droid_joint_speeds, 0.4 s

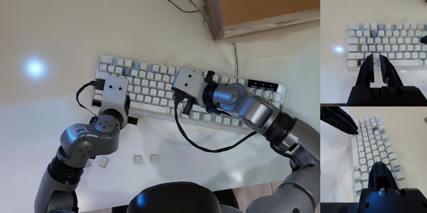R joints -40 -47 42 -9 43 38 16, 300 -46 33, 38 63 -68, 86 -51 1, 0. L joints -31 36 -20 -20 -82 68 53, 297 79 33, 59 -22 -78, -33 -94 1, 14. Camera 114 18 945, 16 -2 -99, -15 -99 0

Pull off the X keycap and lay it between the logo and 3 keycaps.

[0.00, 0.00, 0.00, 0.00, 0.00, 0.00, 0.00, 1.00, 0.07, 0.01, -0.08, 0.01, 0.19, -0.10, -0.16, 0.83]
